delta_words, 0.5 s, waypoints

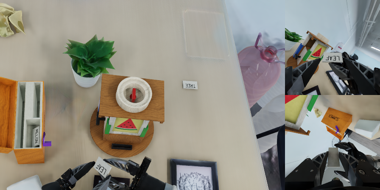R 84 949 283, -91 0 42, -35 54 -76, 31. L 68 956 272, 71 -13 69, 51 -57 -64, 72. Camera 1170, 17 87 47, 98 -19 0

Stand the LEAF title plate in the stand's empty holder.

R right 0 tipaway 0 close 31 L up 1 away 1 tipaway 0 close 42
